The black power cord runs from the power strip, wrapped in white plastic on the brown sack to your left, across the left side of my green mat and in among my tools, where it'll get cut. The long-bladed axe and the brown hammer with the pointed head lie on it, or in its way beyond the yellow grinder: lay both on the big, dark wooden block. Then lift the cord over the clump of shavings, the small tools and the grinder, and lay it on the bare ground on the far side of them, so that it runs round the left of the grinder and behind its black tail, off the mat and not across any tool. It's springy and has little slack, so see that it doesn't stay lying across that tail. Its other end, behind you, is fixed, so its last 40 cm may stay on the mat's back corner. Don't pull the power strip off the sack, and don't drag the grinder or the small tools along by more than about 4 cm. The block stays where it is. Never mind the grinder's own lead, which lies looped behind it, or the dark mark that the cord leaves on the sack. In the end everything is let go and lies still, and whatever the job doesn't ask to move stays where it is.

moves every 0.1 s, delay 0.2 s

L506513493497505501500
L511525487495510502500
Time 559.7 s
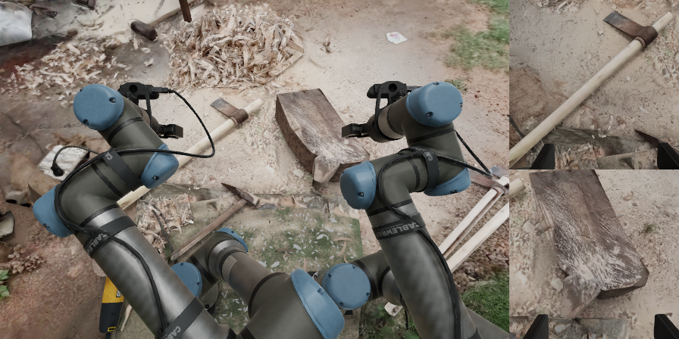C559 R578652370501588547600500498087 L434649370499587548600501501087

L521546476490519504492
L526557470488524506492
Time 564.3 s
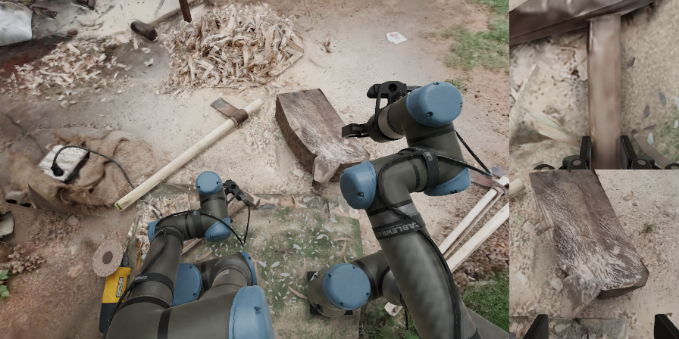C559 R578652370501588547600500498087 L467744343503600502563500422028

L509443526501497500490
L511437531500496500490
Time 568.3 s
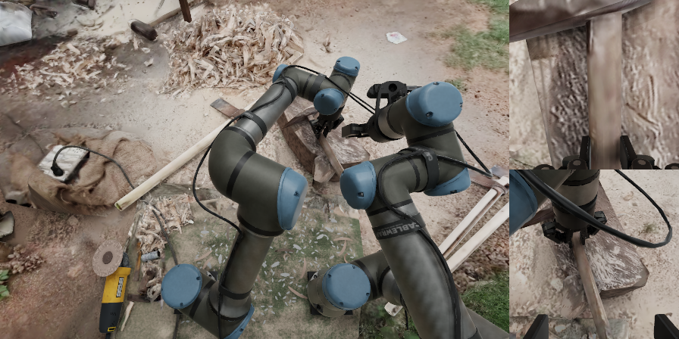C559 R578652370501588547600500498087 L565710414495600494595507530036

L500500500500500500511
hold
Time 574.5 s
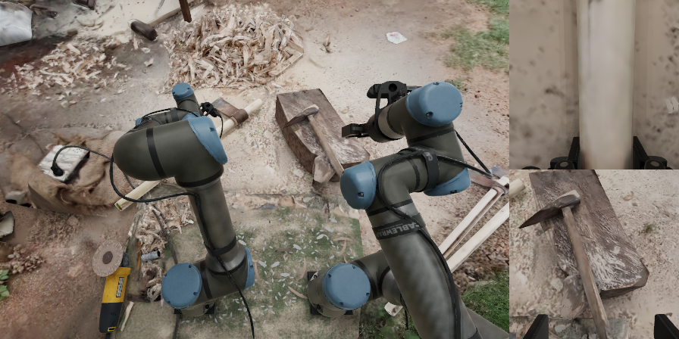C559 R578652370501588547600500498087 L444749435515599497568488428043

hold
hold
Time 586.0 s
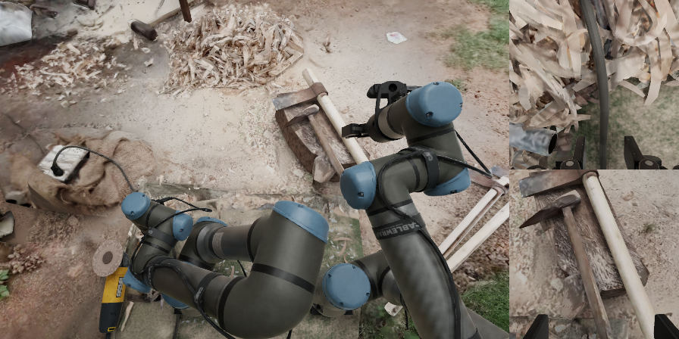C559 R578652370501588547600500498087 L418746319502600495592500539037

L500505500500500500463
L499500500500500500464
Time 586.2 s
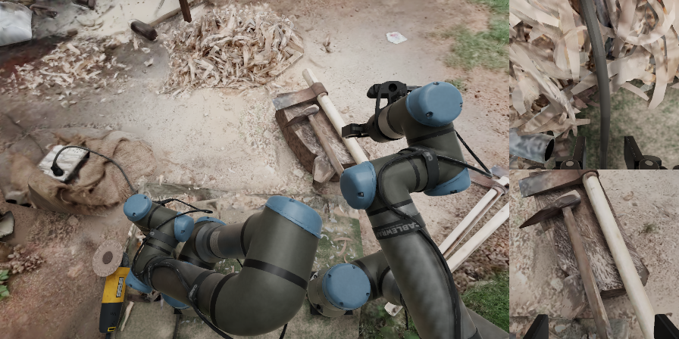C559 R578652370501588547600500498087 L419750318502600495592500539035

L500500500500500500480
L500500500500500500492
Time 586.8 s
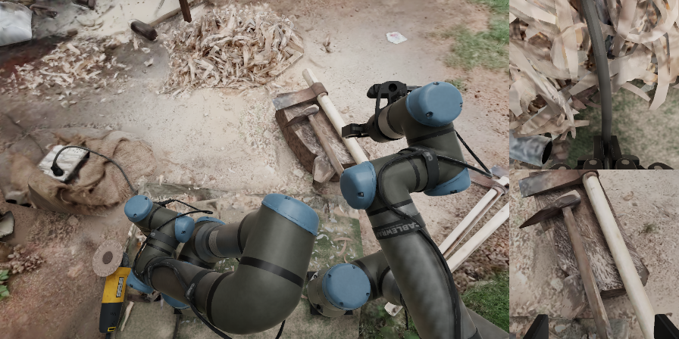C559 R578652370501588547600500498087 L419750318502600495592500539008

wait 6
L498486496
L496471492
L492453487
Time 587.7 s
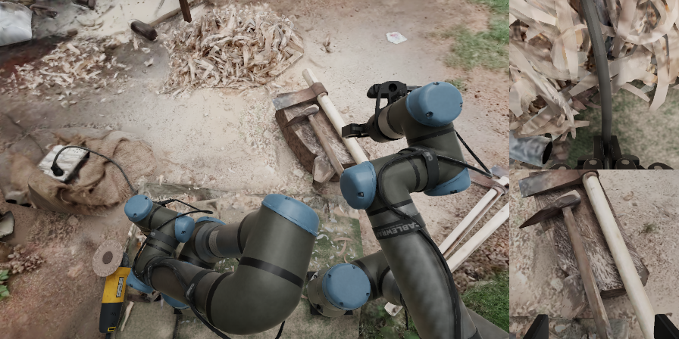C559 R578652370501588547600500498087 L419749318502600495592500539008

L491446485
L481443483
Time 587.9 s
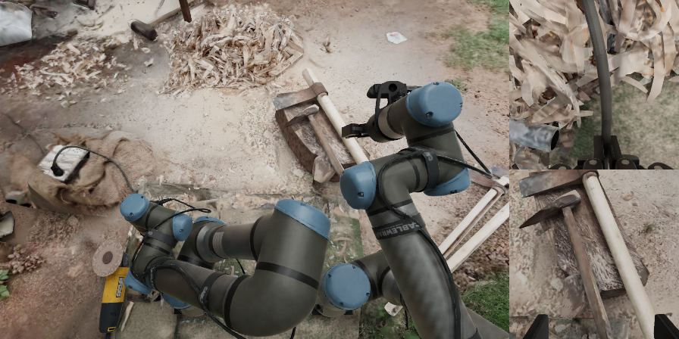C559 R578652370501588547600500498087 L418743317502600495592500539008

L473446483501500501492
L456456482502500501492
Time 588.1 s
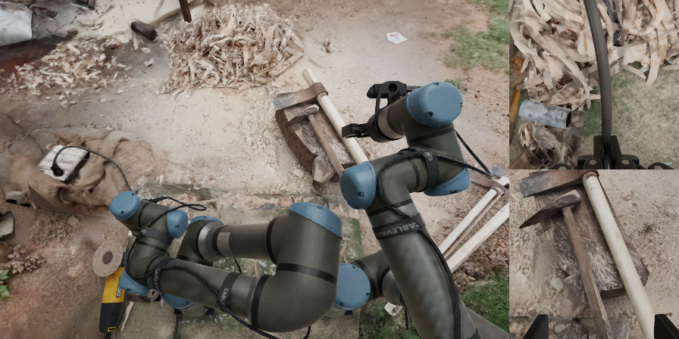C559 R578652370501588547600500498087 L416733314502600495592500539008

L446464482503500501492
L435474482503500501492
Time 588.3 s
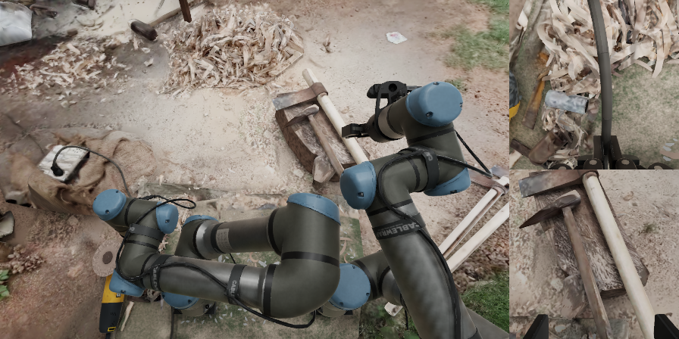C559 R578652370501588547600500498087 L410723311502600495592500539008

L432478482503500501492
L431486481503500501492
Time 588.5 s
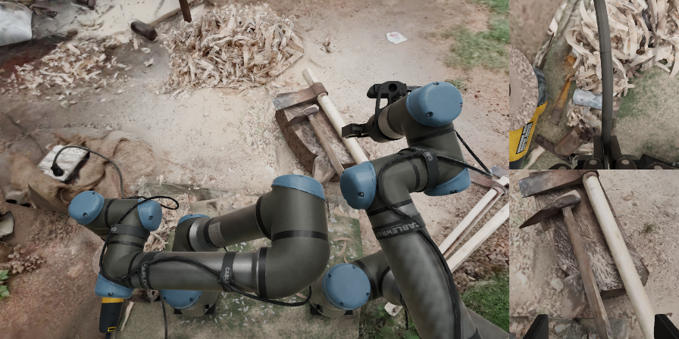C559 R578652370501588547600500498087 L397716307501600498592500539008

L430489478503499501492
L432496475503499501492
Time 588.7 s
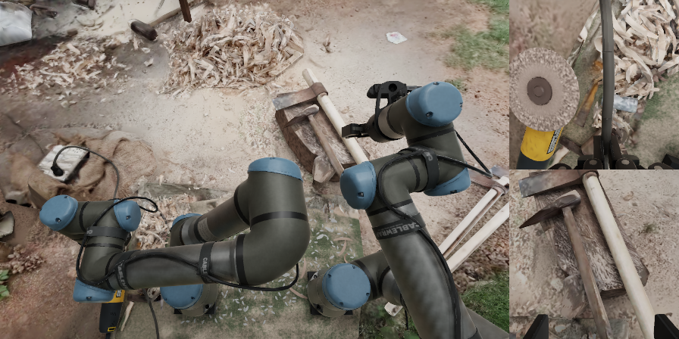C559 R578652370501588547600500498087 L387713305500600499592500539008

L432499473503499501492
L433506470502499501492
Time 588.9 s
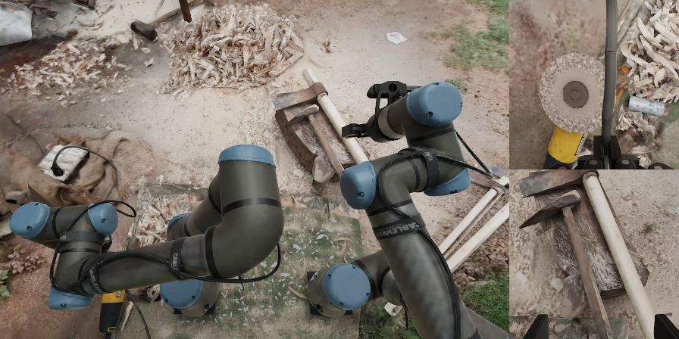C559 R578652370501588547600500498087 L371711299499600501592500540008

L433509468502498501492
L436514466501497501492
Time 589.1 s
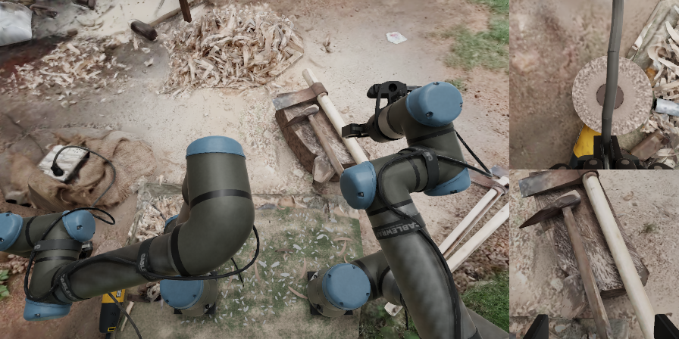C559 R578652370501588547600500498087 L362712296499600503592500540008

L438516465502497501492
L439519464501497501492
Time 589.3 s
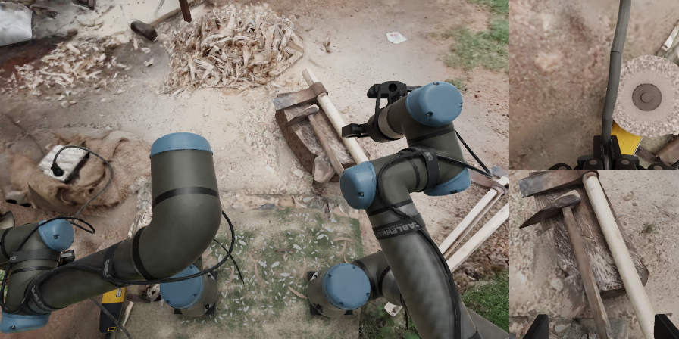C559 R578652370501588547600500498087 L347714288498600504591500542008

L439520463502497500492
L440521463
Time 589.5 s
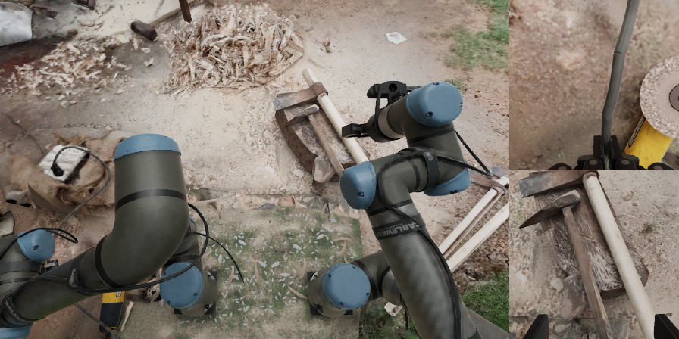C559 R578652370501588547600500498087 L339716283498600505590500543008

L440522462501497500492
L441526463501497501492
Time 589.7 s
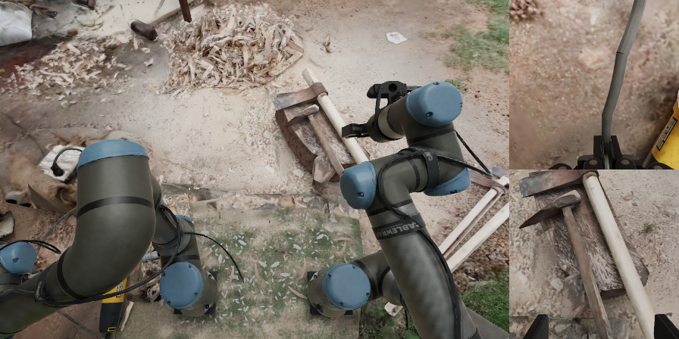C559 R578652370501588547600500498087 L328720277498600505589500545008

L443530464501497501492
L449537467501497501492
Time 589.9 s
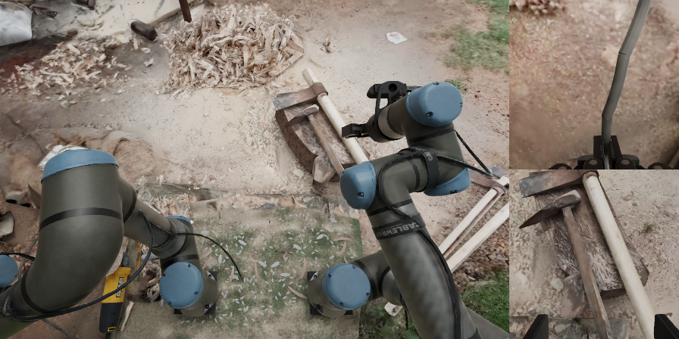C559 R578652370501588547600500498087 L317724270497600506589500546008

L454540470
L463547475501497500492
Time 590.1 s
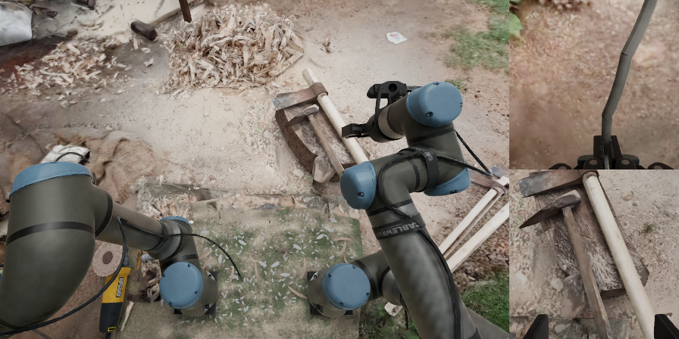C559 R578652370501588547600500498087 L304731262496600507588500548008

L468550479501497500492
L477556483501497500492
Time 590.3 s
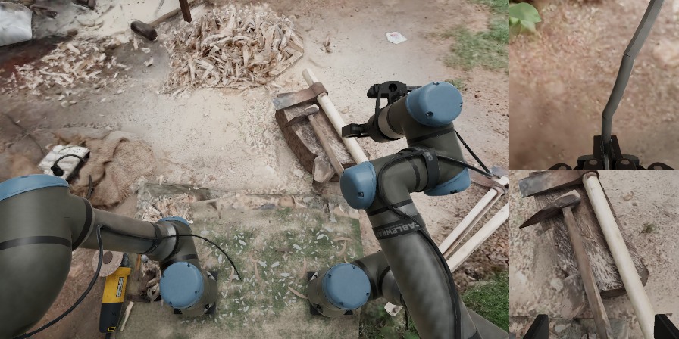C559 R578652370501588547600500498087 L299737258496600507587500549008

L481558486500497501492
L491556490500501500492
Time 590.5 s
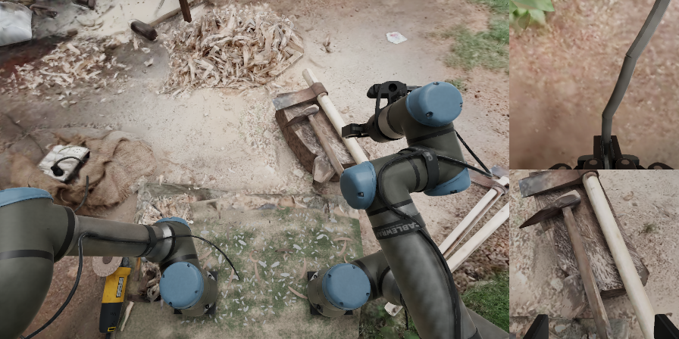C559 R578652370501588547600500498087 L293747255496600507586499551008

L497553494500505500492
L511539501500512500492
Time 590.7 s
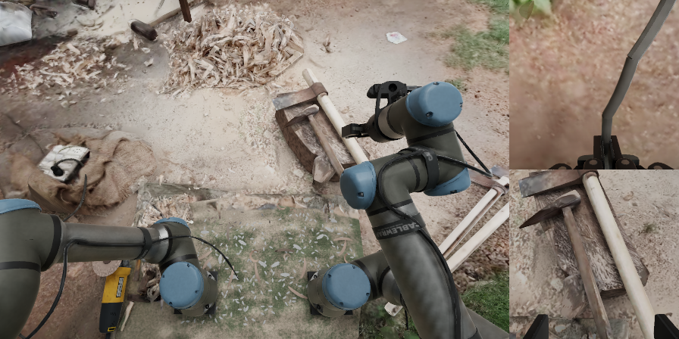C559 R578652370501588547600500498087 L291757253496600507585500552008

L520530506500515500492
L529519511500518500492
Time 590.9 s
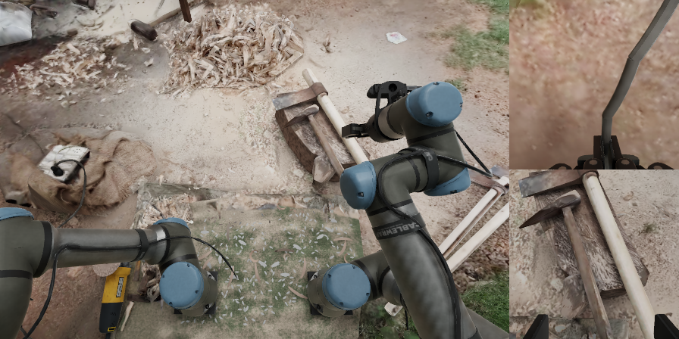C559 R578652370501588547600500498087 L290766252496600507588500548008

L529514512500519500492
L530511512500518500492
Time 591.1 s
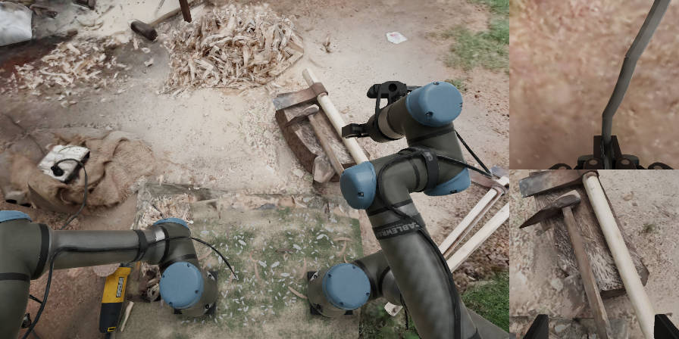C559 R578652370501588547600500498087 L294771253497600508592500539008

L528509511500517500492
L517506507500510501492
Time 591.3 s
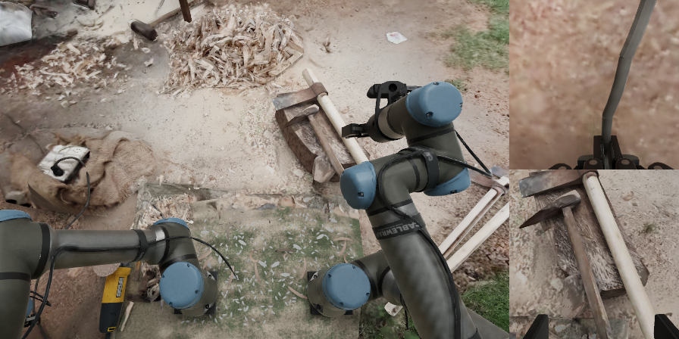C559 R578652370501588547600500498087 L300774255498600508596499528008

L508503503500505500492
hold
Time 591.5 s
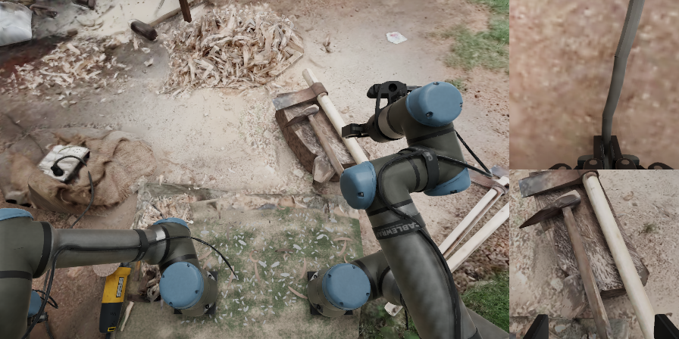C559 R578652370501588547600500498087 L305775257499600508598500518008

hold
hold
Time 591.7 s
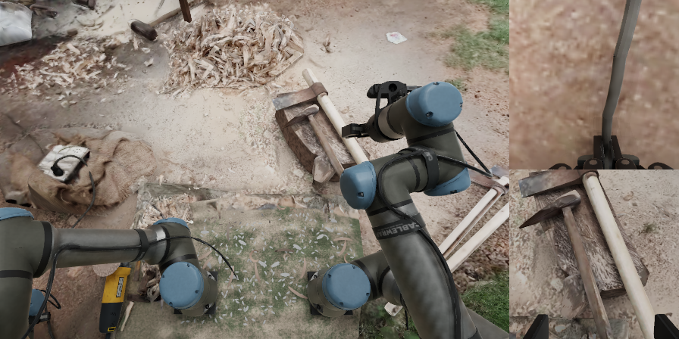C559 R578652370501588547600500498087 L305776258499600508599500516008

hold
L500499500500500500528
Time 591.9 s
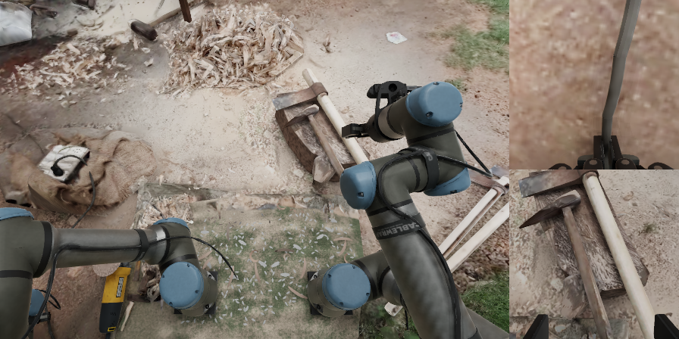C559 R578652370501588547600500498087 L305776258499600508599500516008

L500499500500500500528
L500498500500500500528
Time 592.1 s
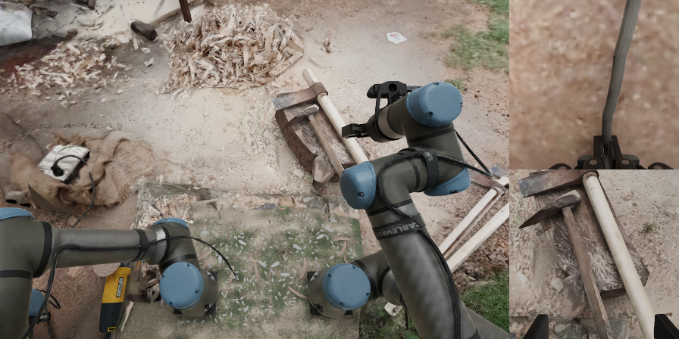C559 R578652370501588547600500498087 L305776258499600508599500516008

L500497500500500500517
L500495500
